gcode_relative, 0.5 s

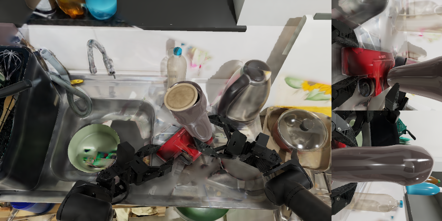R 466 -150 106, 66 75 5, 75 -66 3, 79. L 427 -40 21, 38 -83 -41, -83 -50 25, 66. Camera 160 30 820, 48 -11 -87, -23 -97 0

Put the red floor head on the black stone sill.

T1 G91 G1 X2.2 Y3.3 Z11.0 A-0.1 B0.0 C0.0 S38.0
T2 G91 G1 X-0.4 Y0.6 Z1.2 A0.0 B0.0 C0.0 S25.0
